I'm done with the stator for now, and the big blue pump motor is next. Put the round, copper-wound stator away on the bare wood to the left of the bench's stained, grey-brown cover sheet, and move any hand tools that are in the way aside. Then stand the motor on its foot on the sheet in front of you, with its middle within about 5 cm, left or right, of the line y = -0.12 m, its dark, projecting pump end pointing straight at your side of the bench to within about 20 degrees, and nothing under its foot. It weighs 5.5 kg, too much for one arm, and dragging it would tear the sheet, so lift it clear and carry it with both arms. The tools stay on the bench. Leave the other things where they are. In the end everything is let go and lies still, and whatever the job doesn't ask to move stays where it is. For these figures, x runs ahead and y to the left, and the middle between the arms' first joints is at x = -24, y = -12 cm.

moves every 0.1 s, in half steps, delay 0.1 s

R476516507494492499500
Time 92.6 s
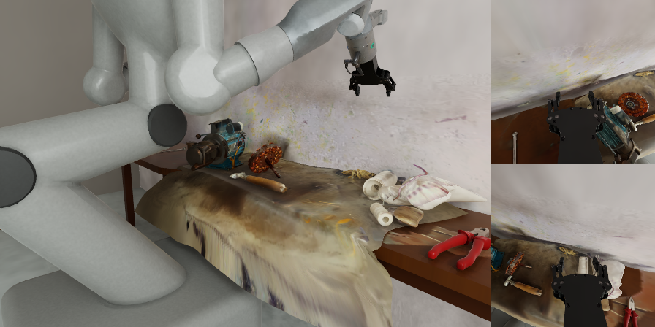C512 R583501466546559566581502441070e483494402 L482499599576556534541500409070e391493518

R450534516488484498500
R439542519484480496500
R460528510490486497500
R460528510489486499492e488492464
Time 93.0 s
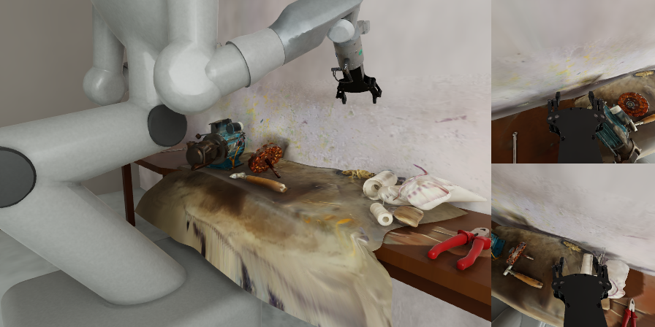C512 R574507469541563566586496450070e479493399 L482499599576556534541500409070e391493518

R448534515488482498492e488488456
R437540518486480497495
R460528510489488499500
R460528510489486499495
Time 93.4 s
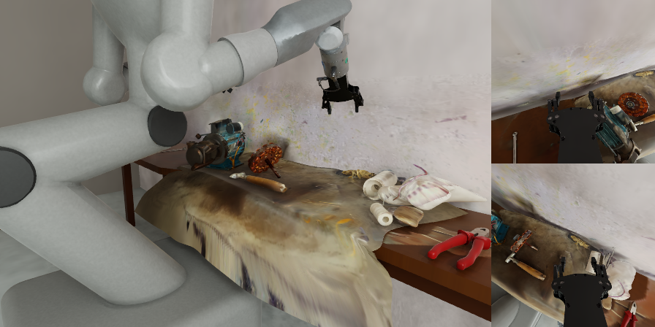C512 R564513472535568565591491461063e476492392 L482499599576556534541500409070e391493518

R450534516487482495495
R439540519484480496500
R459526512489488499500
R462524511492486498500
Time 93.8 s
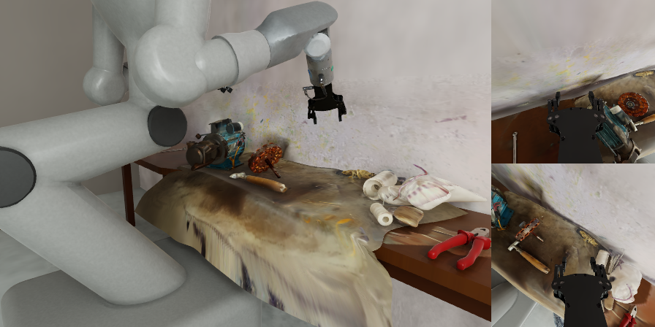C512 R555520475529573562595486472059e474490388 L482499599576556534541500409070e391493518

R451534514489482496500e503490474
R440542517484480496500e505490475
R459526512489486499500
R462524515491486500493
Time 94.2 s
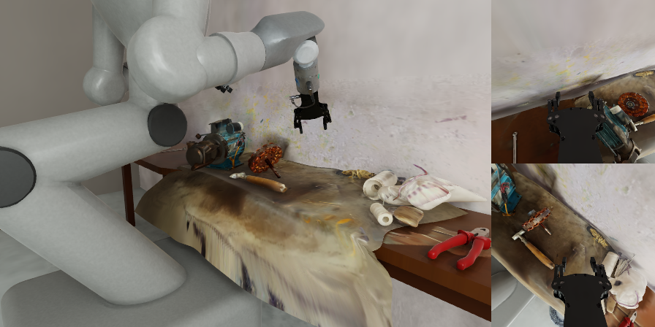C512 R546526478524577559597481485059e474489384 L482499599576556534541500409070e391493518

R453534519488480498493
R448538519487478499500
R451538518485474503500
R450538520484468505500
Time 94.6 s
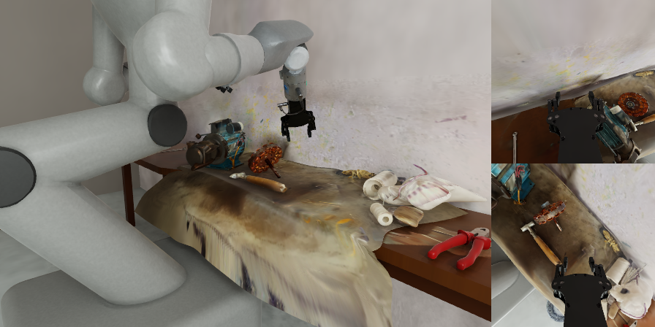C512 R536533481516582555598481501053e478488383 L482499599576556534541500409070e391493518

R453538522485464506500
R454540525485464506500
R457540524484466505500e575492517
R456538526484466505500e580490522
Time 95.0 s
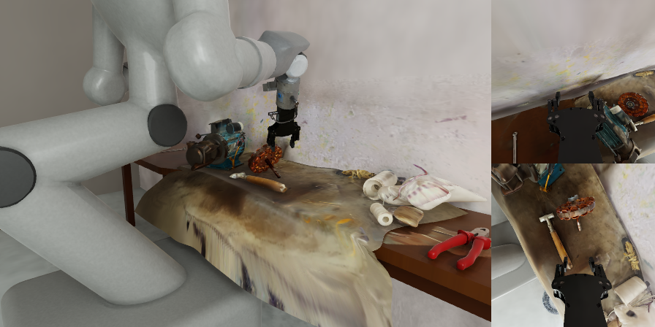C512 R525541486498588547595487527053e488488386 L482499599576556534541500409070e391493518

R463536521485468503500
R468528521489472503500
R476522519492478502500e549490527
R486512513495488502500e543486513
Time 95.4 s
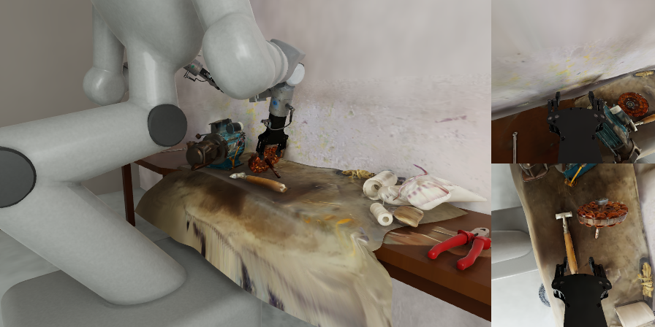C512 R516548490486592537587494548053e500487391 L482499599576556534541500409070e391493518

R495512504494490499500
R490514506495490502500
R486512508495490502500
R488508509497492501500e534486512
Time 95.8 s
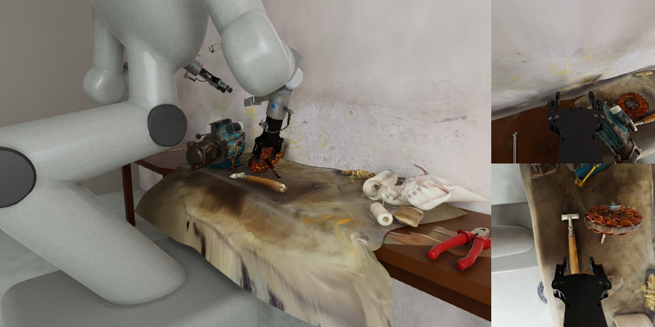C512 R513551491483593532583497555053e506485394 L482499599576556534541500409070e391493518

R491508509497492501500e539482508
R503510499496492500500
R495506504497494501500
R493506505497494501500
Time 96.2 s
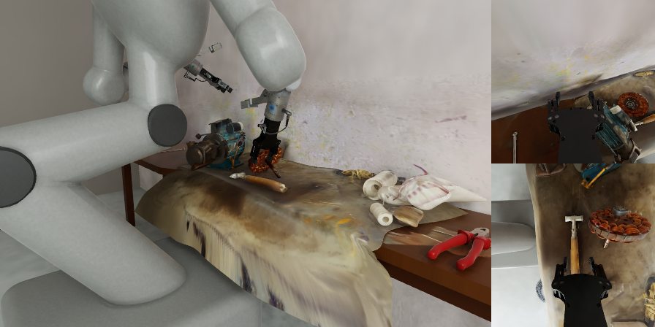C512 R511553493480594529580499560053e511483396 L482499599576556534541500409070e391493518

R492506507e524488511
R496504503e522488506
R506502497
hold
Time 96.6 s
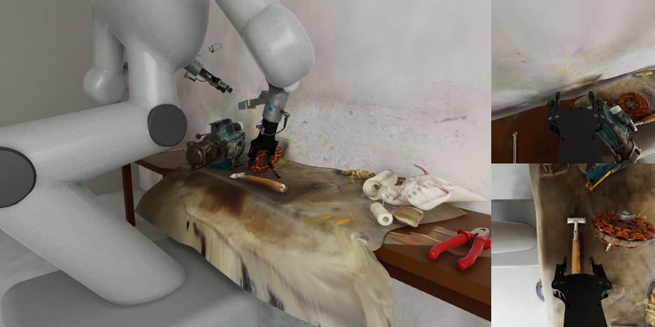C512 R510553493479594528579500562053e514482398 L482499599576556534541500409070e391493518

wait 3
R494528503
R487548507
R482540504
R485532506
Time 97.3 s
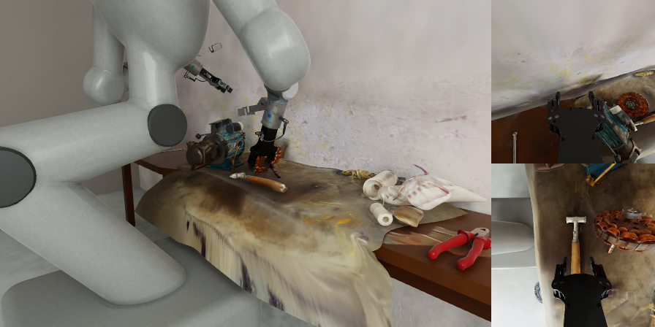C512 R509559494479594527579499562053e512483399 L482499599576556534541500409070e391493518

R489532508e500504516
R487530507e501502514
R495516504
R494512506
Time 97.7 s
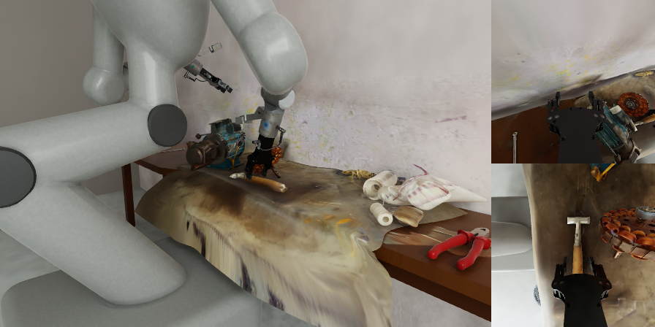C512 R507565495479594527579500562053e512484401 L482499599576556534541500409070e391493518

R494514506
R494514506
R494512506
R493512505
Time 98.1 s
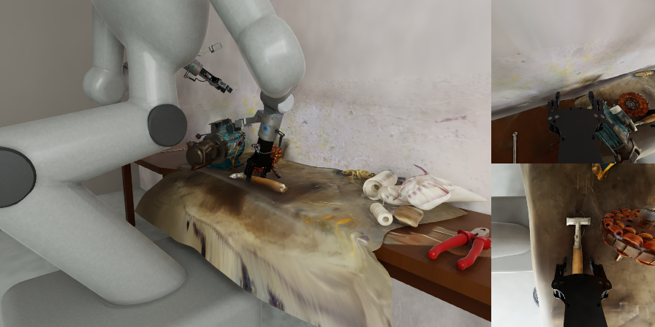C512 R507568496479594527579500562053e511485402 L482499599576556534541500409070e391493518

R494512506
R495512504
R496506503
R497502501500498500460
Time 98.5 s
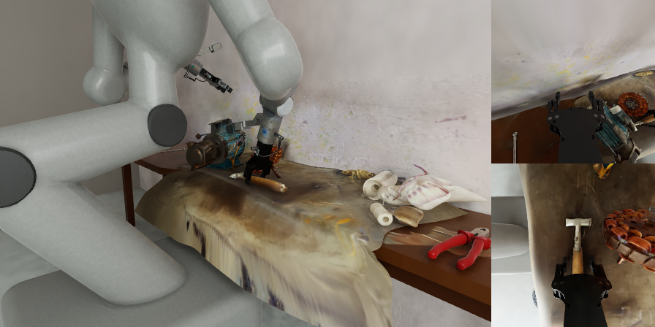C512 R507570497479594527579500562053e510485403 L482499599576556534541500409070e391493518

R497500501500498500460
R497500501500500500460
R499500502500500500478
R499500502500500500478
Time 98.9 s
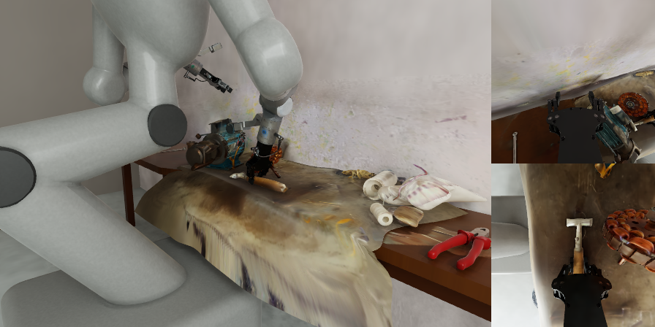C512 R506570497479594527579500562024e510485403 L482499599576556534541500409070e391493518

R497500501500500500478
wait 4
R499486497
R497474494
R507458479
R518448464
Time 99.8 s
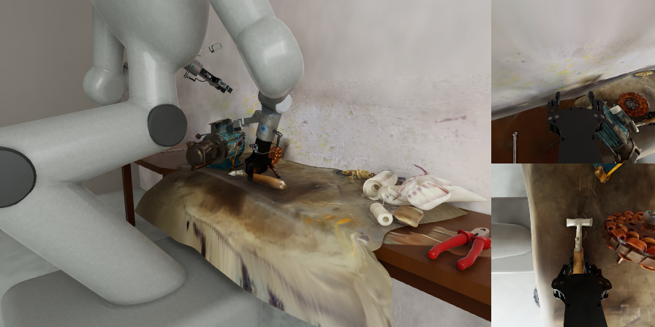C512 R506566496479594527578500562024e511485402 L482499599576556534541500409070e391493518

R535466453
R547486448500502500490
R547496448
R546498450500504500490
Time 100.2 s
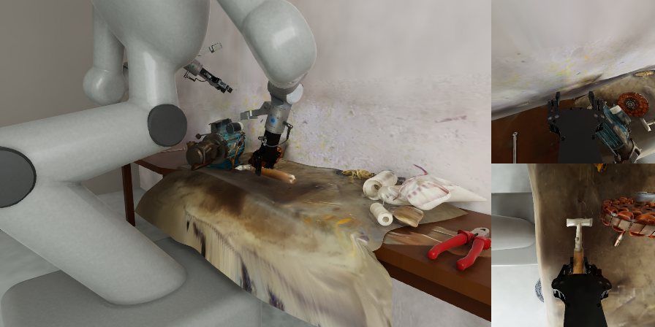C512 R512561487479594527579500561024e514480393 L482499599576556534541500409070e391493518

R546498446
R548500447
R550500448498504499490
R551500446
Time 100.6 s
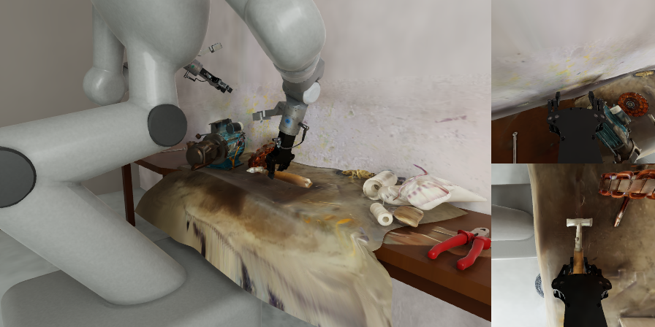C512 R521560477479594528580500560024e515476385 L482499599576556534541500409070e391493518

R551502446
R550506448501504498490
R547508453
R538508457
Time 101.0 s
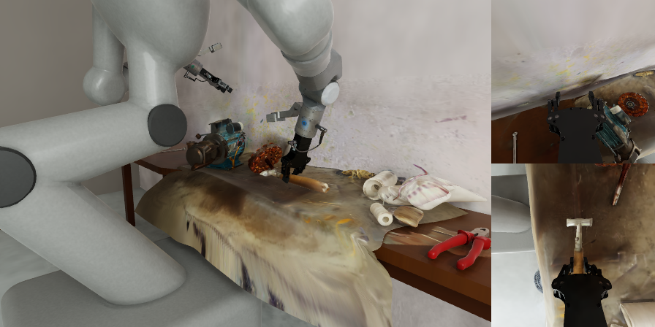C512 R531561467480594528581500559024e516471379 L482499599576556534541500409070e391493518

R524504474
R517514486
R514520492
R511520492
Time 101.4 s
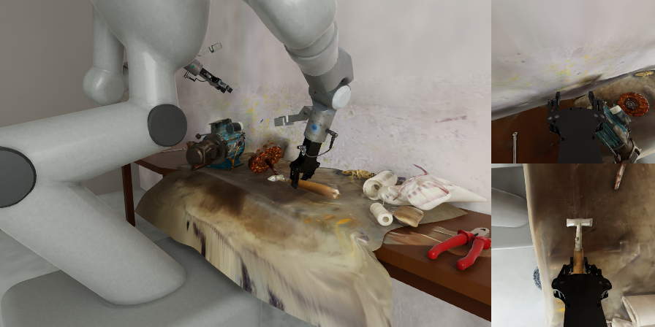C512 R535564462480594528581500558024e517470377 L482499599576556534541500409070e391493518

R509512496
R507512499
R506512501
R504510500
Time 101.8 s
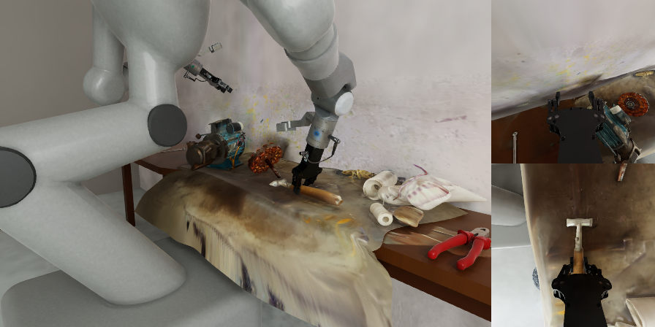C512 R536567461480594528581500558024e516471378 L482499599576556534541500409070e391493518

R504508500
R503508502
R503510502
R503506502
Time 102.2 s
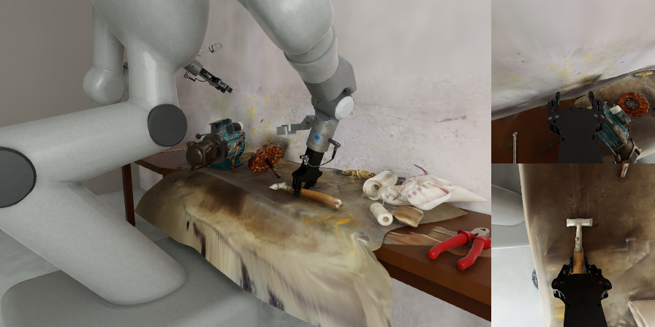C512 R536569460480594528581500558024e516471379 L482499599576556534541500409070e391493518

R503502502
R505500503
R503498502
R503498502
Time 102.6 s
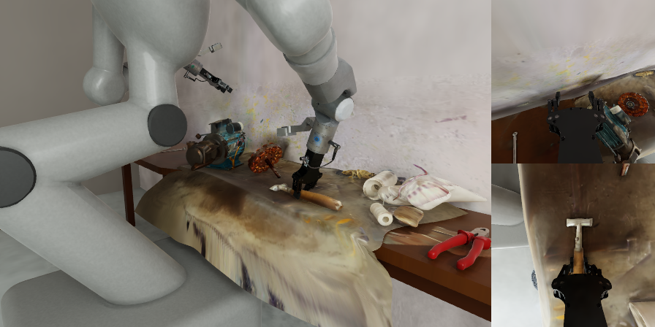C512 R536570460480594528581500558024e516472379 L482499599576556534541500409070e391493518

hold
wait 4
R500500500500502500526
R500500500500502500526
R498500499499500502522
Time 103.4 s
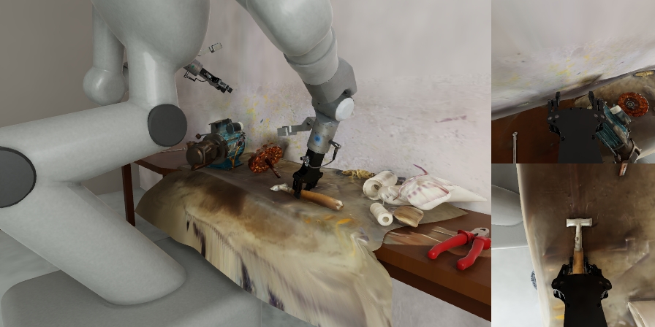C512 R537570461480594528582499558034e516472380 L482499599576556534541500409070e391493518

R498500499499500502506
hold
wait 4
R508464491
R514428483
